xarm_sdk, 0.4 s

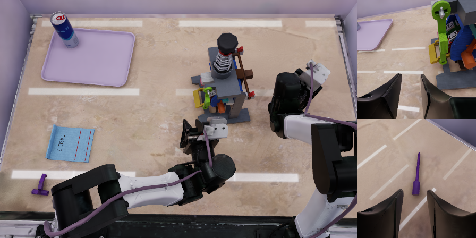R 452 -376 53, 66 -68 -32, -72 -70 -1, 36. L 301 -24 129, 98 19 -7, 17 -96 -24, 27. Camera 1 -10 907, 37 3 -93, 2 -100 -2
right.set_servo_cartesian([451.8, -376.3, 52.8, -178.2, -71.4, -47.3])
right.set_gripper_position(359)
left.set_servo_cartesian([301.4, -23.8, 129.1, -106.8, -75.3, -62.7])
left.set_gripper_position(273)

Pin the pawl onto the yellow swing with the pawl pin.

right.set_servo_cartesian([451.7, -376.4, 52.9, -178.0, -71.5, -47.6])
right.set_gripper_position(354)
left.set_servo_cartesian([278.7, 33.9, 125.4, -117.5, -60.6, -49.8])
left.set_gripper_position(274)
